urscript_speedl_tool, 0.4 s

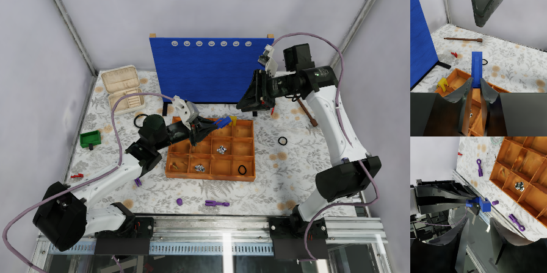R 117 643 478, -82 54 20, 57 79 23, 30. L 28 691 438, 91 -3 41, 41 -3 -91, 11. Camera 981, 0 87 50, 100 0 0

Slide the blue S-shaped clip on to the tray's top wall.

speedl(in_tool([0.001, 0.001, 0.000, -0.01, -0.01, 0.00]), a=5) # right
rq_move(176) # right
speedl(in_tool([0.000, 0.000, 0.000, 0.00, -0.01, 0.00]), a=5) # left
rq_move(255) # left
